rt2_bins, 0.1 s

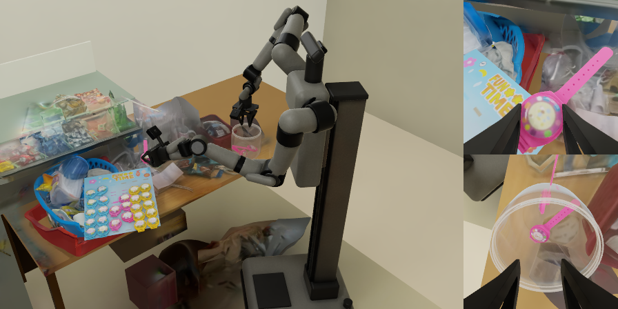R 160 -388 174, -4 3 -100, 81 -58 -5, 37. L 584 -84 235, 71 -54 -44, -63 -77 -6, 37. Camera 427 1519 1322, -9 -82 -56, -99 11 0

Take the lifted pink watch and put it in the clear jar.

0 143 140 135 137 135 125 147 115 124 128 124 120 121 180
